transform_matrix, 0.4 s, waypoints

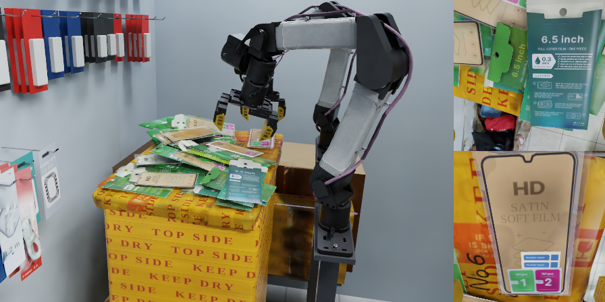R 221 -286 75, 0 5 -100, -100 -7 -1, 94. L 228 106 168, 27 -12 -96, -96 -14 -25, 94. Camera 76 1036 513, 18 -90 -39, -98 -20 0
right matrix: 0.074 -0.997 0.004 0.221 -0.996 -0.074 0.048 -0.286 -0.048 -0.008 -0.999 0.075; gripper: 0.094
left matrix: 0.108 -0.957 0.271 0.228 -0.982 -0.145 -0.119 0.106 0.153 -0.253 -0.955 0.168; gripper: 0.094

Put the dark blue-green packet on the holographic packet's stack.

left matrix: 0.129 -0.953 0.274 0.231 -0.983 -0.160 -0.094 0.106 0.134 -0.257 -0.957 0.171
